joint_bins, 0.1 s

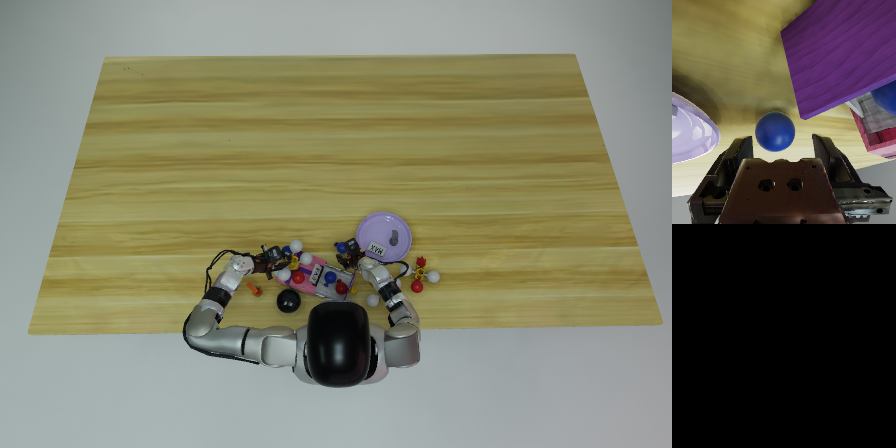R joints -24 -14 32 18 33 39 2, 323 -14 43, 54 46 -70, -50 85 16, 52. L joints -22 84 -43 -6 -50 6 -44, 261 162 178, 33 -69 -65, 91 42 2, 22. Camera -25 -7 1230, 36 2 -93, 1 -100 -2

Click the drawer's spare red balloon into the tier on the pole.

124 122 129 111 135 152 126 184 128 128 128 128 128 128 128 0
